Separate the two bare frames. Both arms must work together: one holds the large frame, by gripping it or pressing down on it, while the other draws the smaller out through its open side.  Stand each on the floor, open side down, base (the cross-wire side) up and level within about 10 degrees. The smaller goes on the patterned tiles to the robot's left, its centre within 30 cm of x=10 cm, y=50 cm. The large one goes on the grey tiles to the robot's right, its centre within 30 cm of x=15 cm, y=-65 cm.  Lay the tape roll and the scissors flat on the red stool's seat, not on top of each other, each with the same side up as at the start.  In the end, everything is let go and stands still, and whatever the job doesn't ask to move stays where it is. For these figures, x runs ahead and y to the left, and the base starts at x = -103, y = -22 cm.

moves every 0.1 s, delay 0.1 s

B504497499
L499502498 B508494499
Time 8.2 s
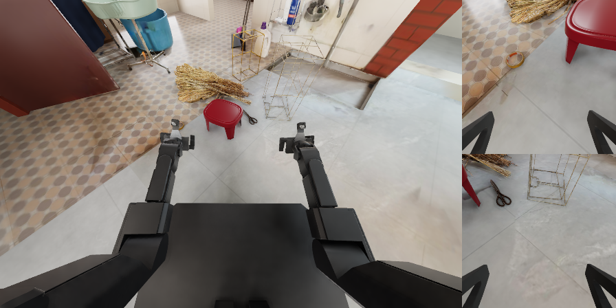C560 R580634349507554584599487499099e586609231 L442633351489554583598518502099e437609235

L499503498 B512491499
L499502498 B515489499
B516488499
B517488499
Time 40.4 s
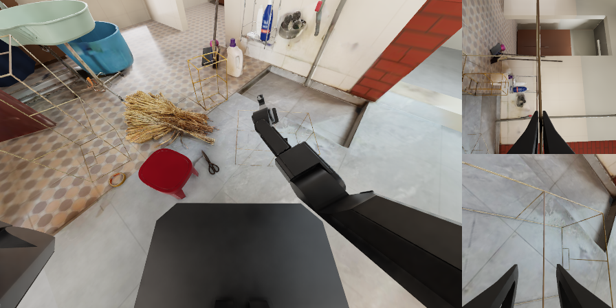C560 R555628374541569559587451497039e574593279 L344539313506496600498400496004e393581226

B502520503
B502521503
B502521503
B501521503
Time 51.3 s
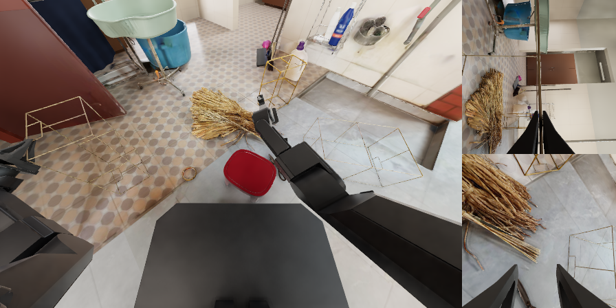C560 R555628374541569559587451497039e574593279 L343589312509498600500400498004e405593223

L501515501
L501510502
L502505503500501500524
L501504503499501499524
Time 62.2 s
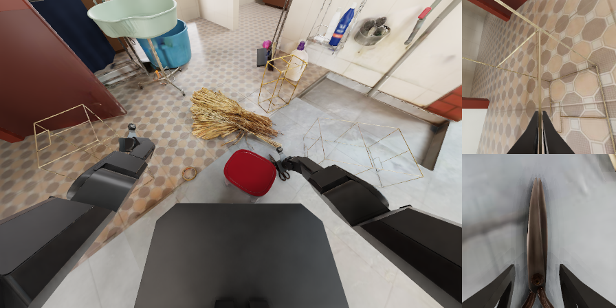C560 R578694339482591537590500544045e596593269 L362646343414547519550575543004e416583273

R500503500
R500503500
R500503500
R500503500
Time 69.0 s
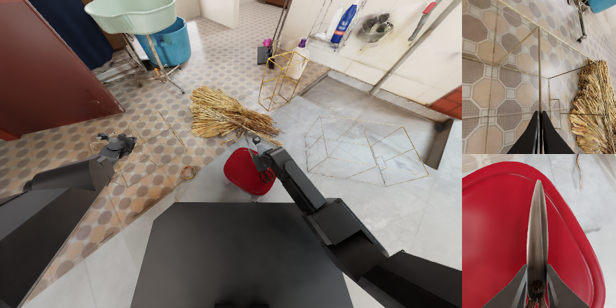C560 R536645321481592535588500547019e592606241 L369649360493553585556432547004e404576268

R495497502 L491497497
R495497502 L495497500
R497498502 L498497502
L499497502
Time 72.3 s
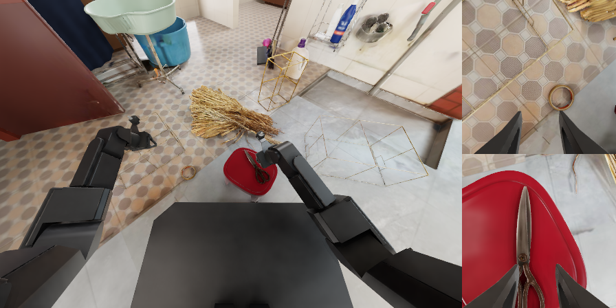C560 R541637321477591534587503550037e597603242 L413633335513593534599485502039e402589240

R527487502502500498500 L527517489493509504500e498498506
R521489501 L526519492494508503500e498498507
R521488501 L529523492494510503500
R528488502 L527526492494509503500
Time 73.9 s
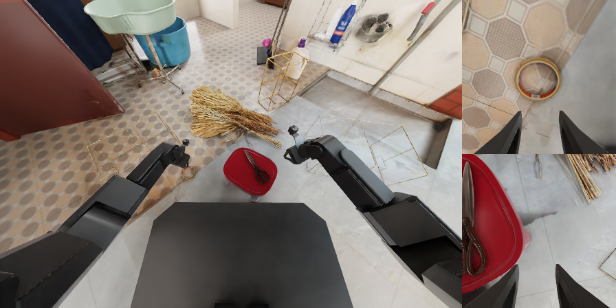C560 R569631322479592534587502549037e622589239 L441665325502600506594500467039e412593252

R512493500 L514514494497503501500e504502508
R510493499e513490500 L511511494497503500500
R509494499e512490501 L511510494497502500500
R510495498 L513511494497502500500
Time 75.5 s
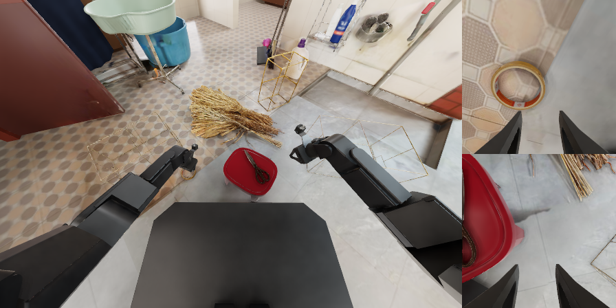C560 R574629322479591535587501549037e627584239 L448672323500600501592500462039e417594256

R501498500
hold
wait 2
L501514497
L502527495499501501500
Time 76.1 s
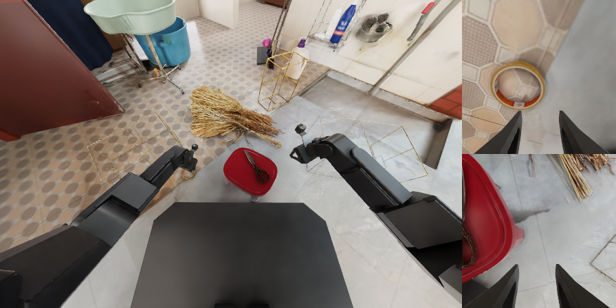C560 R574628322479591535587501549037e627584239 L448673323501600502592500461039e418594256

L502532492497501501500
L500526497
L495519501
L495515501
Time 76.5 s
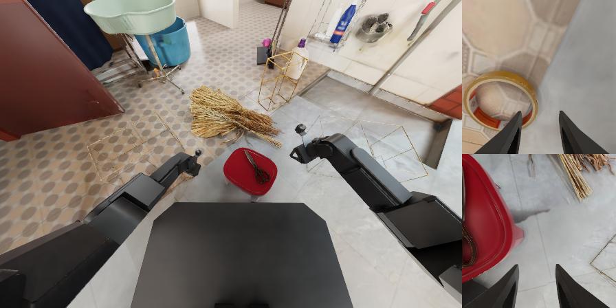C560 R574628322479591535587501549037e627584239 L449685321501600500592499460039e422596259

L497511501
L498507501
L498504502
L497502503
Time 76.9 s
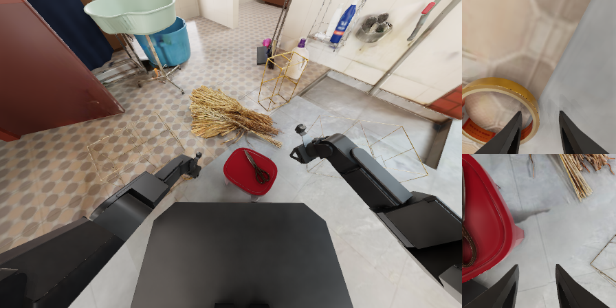C560 R574628322479591535587501549037e627584239 L449690320500600500592500460039e425596261

L498499503500500501461
L499498503500500501461
L500497504501500500476
L500497504501500500494
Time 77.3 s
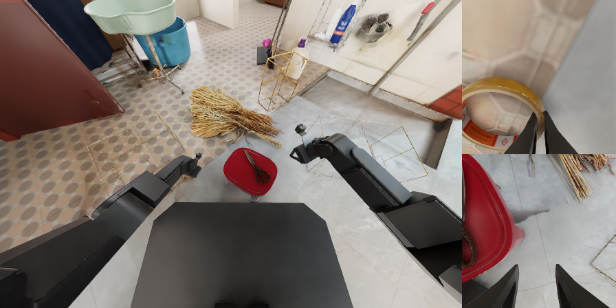C560 R574628322479591535587501549037e627584239 L449690320500600499592500460007e425596262

L499497504500499500494
L499497503500500500494
L504481503
L508466501
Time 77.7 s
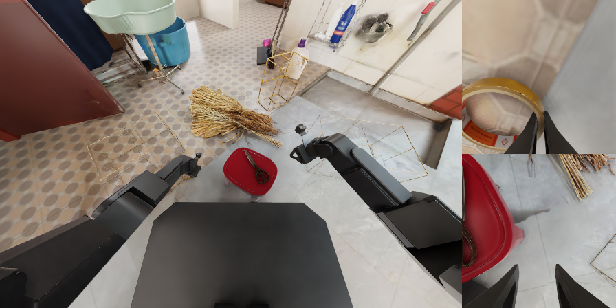C560 R574628322479591535587501549037e627584239 L448689320498600497592501461007e425596261

L523454503503501498494
L525454495
L534453493502501497494
L540451495503501497494
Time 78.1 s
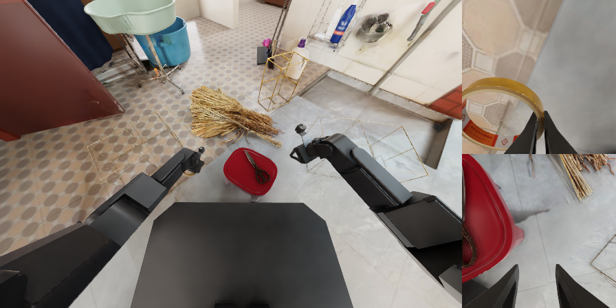C560 R574628322479591535587501549037e627584239 L458671320498600498592501460007e423597257

L541450496503501497494
L541451494502501498494
L545452493502501497494
L548453493502502496494
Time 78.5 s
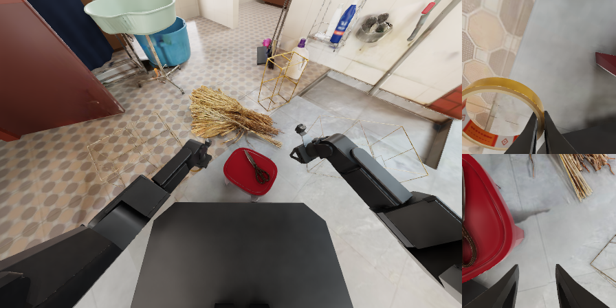C560 R575628322479591535587501549037e627584239 L469655319497600499593502462007e424597258

L548460493502502498494e487463555
L538461500504507504494e494457564
L536473500502504501494
L538488492501504500494
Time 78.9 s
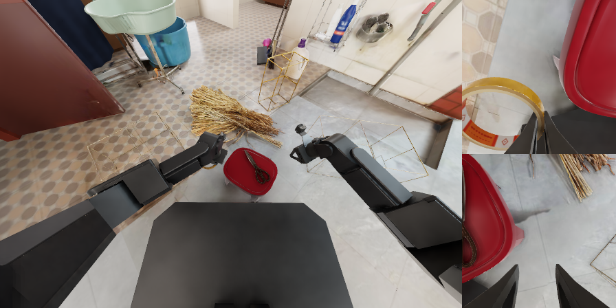C560 R575628322479591535587501549037e627584239 L489639318498600502593502462007e426588275

L541496486498502499494
L541499488498503499494e528494521
L538497497
L533502497
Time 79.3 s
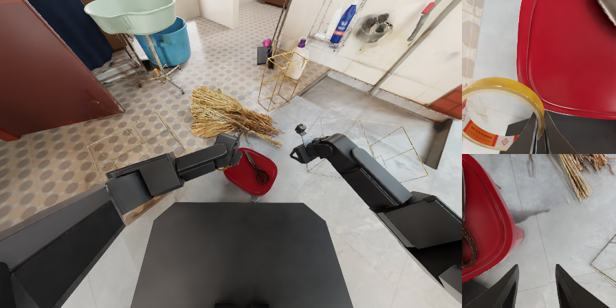C560 R575628322479591535587501549037e627584239 L505638314500600501592500460007e436585283

L523505495
L518506496e517491514
L514507497e515488516
L513504501
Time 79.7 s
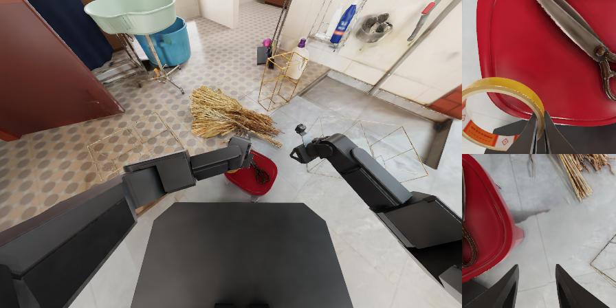C560 R575628322479591535587501549037e627584239 L514641312500600500592500460007e444585287

L514503499
L511505497
L507505497e509488512
L506504497e508485514
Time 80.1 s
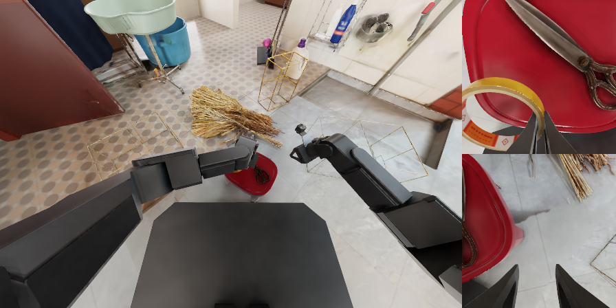C560 R575628322479591535587501549037e627584239 L519643311501600498592498461007e449583290

L504499503502502502494
L507500501
L507503497
L504503497e506490508
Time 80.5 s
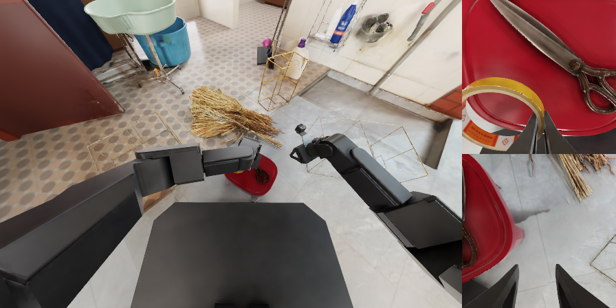C560 R575628322479591535587501549037e627584239 L522642312500600500591500460007e452580294

L501503497e503490508
L498498503
L499498502
hold
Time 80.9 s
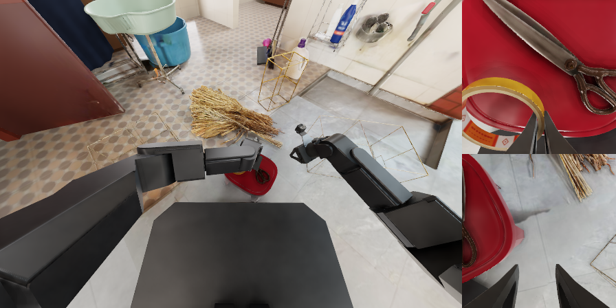C560 R575628322479591535587501549037e627584239 L522644311499600499591500459007e453578295

hold
L501505503
L502511505500498499494
L502514503
L502513499e505501499
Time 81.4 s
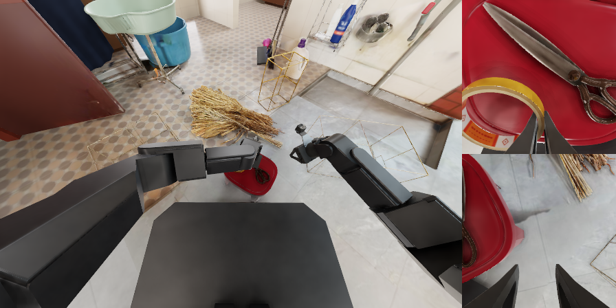C560 R575628322479591535587501549037e627584239 L522645314500600502592501460007e454578295

L501512493e505500500
L499508495
L500505495499500500514
L501504495498500500514
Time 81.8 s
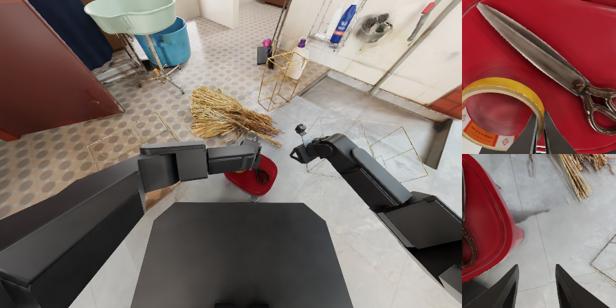C560 R575628322479591535587501549037e627584239 L522648315501600502592500462008e455578295

L501503495498500500511
L501503495
L501502494
L501502495
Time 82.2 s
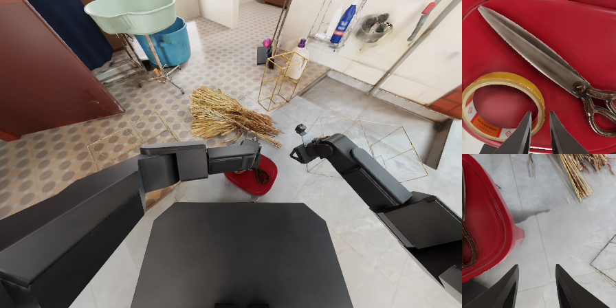C560 R575628322479591535587501549037e627584239 L523648315501600502592500462019e455578295

L501502496
L500485496
L500468496
L502452499501503499500
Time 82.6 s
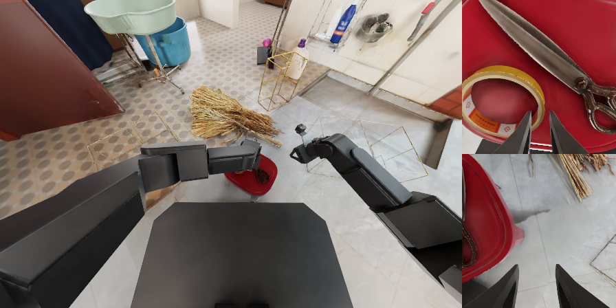C560 R575628322479591535587501549037e627584239 L522647312499600499593500463019e455577296

L503443506503503498500e494461526
L499445506503502499500e494457526
L497447505503502500500
L499467502
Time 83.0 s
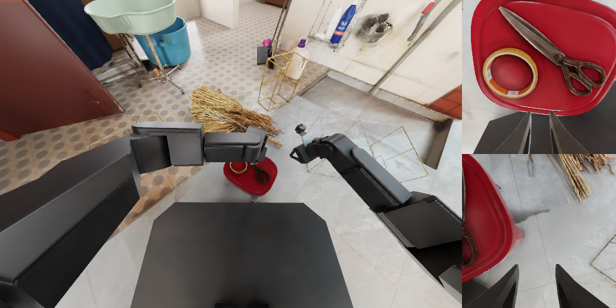C560 R575628322479591535587501549037e627584239 L524627313500600499593500463019e455566303

L498487500
L495498499
L495499499
L496499499
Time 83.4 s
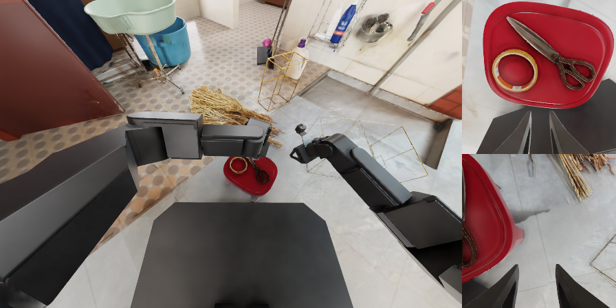C560 R575628322479591535587501549037e627584239 L524622314501600501592500462019e454561306

L496498499
L497499499
L498499499
hold
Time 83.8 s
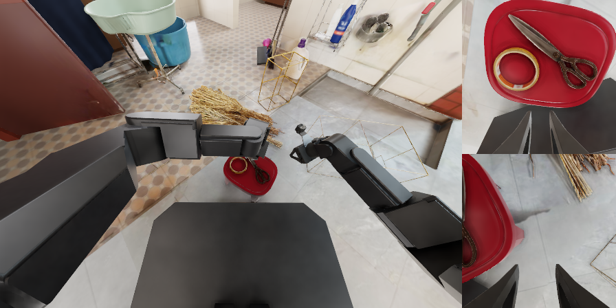C560 R575628322479591535587501549037e627584239 L524622313501600501592500461019e454561306

hold
hold
hold
hold
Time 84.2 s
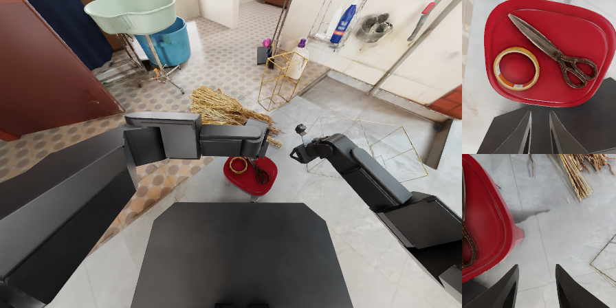C560 R575628322479591535587501549037e627584239 L523622313501600501592500461019e453561306

hold
hold
hold
hold
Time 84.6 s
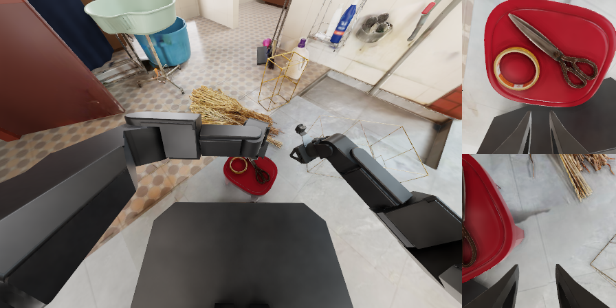C560 R575628322479591535587501549037e627584239 L523622313501600501592500461019e453561306

hold
hold
hold
hold
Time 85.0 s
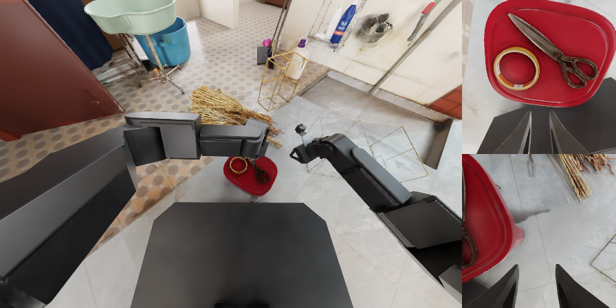C560 R575628322479591535587501549037e627584239 L523622313501600501592500461019e453561306

done
